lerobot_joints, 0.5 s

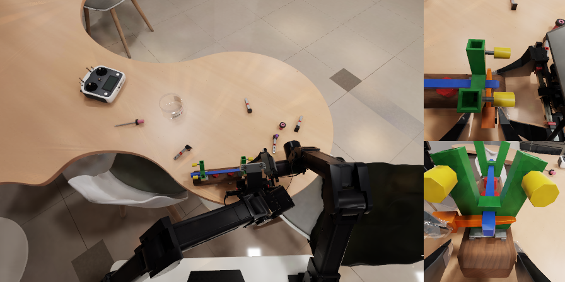R joints 1 123 72 -43 -75 -97, 354 -134 48, -7 97 -24, 100 6 -1, 65. L joints -69 129 107 -45 -48 -60, 319 -121 91, 76 5 -65, 6 -100 -1, 27. Camera 48 6 877, 48 -1 -88, -3 -100 -1
{"right_j1.pos": 0.6, "right_j2.pos": 123.4, "right_j3.pos": 71.5, "right_j4.pos": -43.0, "right_j5.pos": -74.9, "right_j6.pos": -96.9, "right_grip.pos": 74, "left_j1.pos": -68.9, "left_j2.pos": 129.3, "left_j3.pos": 107.2, "left_j4.pos": -44.8, "left_j5.pos": -47.7, "left_j6.pos": -60.5, "left_grip.pos": 31}

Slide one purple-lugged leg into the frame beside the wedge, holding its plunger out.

{"right_j1.pos": -4.6, "right_j2.pos": 121.5, "right_j3.pos": 79.0, "right_j4.pos": -64.0, "right_j5.pos": -62.3, "right_j6.pos": -104.5, "right_grip.pos": 75, "left_j1.pos": -71.3, "left_j2.pos": 127.2, "left_j3.pos": 108.9, "left_j4.pos": -51.5, "left_j5.pos": -47.8, "left_j6.pos": -63.6, "left_grip.pos": 32}
